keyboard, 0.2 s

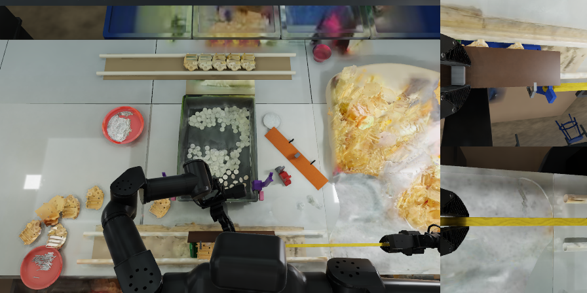R 658 1297 62, -26 97 -1, -1 0 100, 12. L 51 1289 101, 40 65 -64, 0 -70 -71, 26. Camera 1389, 0 94 35, 100 0 0

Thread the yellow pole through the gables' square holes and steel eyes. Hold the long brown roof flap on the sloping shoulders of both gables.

R> a2 f1 x12 L> x26
